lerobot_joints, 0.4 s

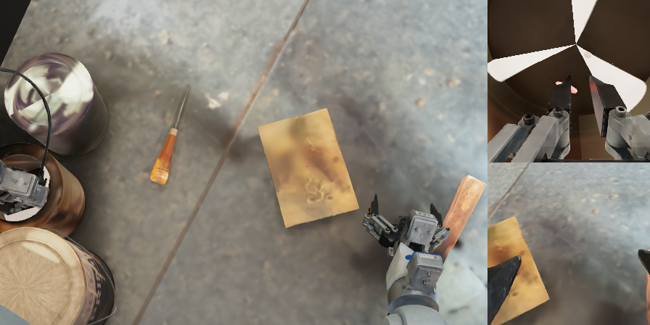R joints -90 69 23 115 21 -28 7, 427 -208 238, 81 12 -57, 14 -99 -1, 101. L joints 29 -16 63 -78 -5 7 30, 227 520 41, 0 0 -100, -100 -9 0, 17. Camera 136 3 1329, 24 8 -97, 31 -95 0
{"right_j1.pos": -90.4, "right_j2.pos": 69.0, "right_j3.pos": 22.6, "right_j4.pos": 115.4, "right_j5.pos": 20.5, "right_j6.pos": -27.7, "right_j7.pos": 7.4, "right_grip.pos": 100, "left_j1.pos": 29.5, "left_j2.pos": -15.8, "left_j3.pos": 62.5, "left_j4.pos": -77.9, "left_j5.pos": -5.0, "left_j6.pos": 6.9, "left_j7.pos": 29.6, "left_grip.pos": 16}

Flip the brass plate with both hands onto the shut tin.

{"right_j1.pos": -90.4, "right_j2.pos": 69.0, "right_j3.pos": 22.6, "right_j4.pos": 115.4, "right_j5.pos": 20.5, "right_j6.pos": -27.7, "right_j7.pos": 7.4, "right_grip.pos": 100, "left_j1.pos": 28.1, "left_j2.pos": -12.1, "left_j3.pos": 61.8, "left_j4.pos": -82.6, "left_j5.pos": -4.8, "left_j6.pos": 8.3, "left_j7.pos": 31.5, "left_grip.pos": 18}
